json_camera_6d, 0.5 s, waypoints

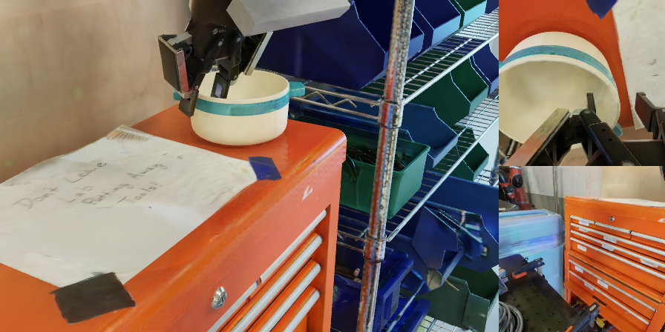R -54 -77 727, -23 75 62, -73 29 -62, 46. Camera 619, 0 -90 -43
{"arm": {"position": [-0.054, -0.077, 0.727], "rotation": [0.642, 0.597, -0.481, -0.731, 0.288, -0.619], "gripper": 0.046}}

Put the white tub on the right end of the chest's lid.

{"arm": {"position": [-0.036, -0.129, 0.682], "rotation": [0.642, 0.598, -0.480, -0.732, 0.290, -0.617], "gripper": 0.045}}
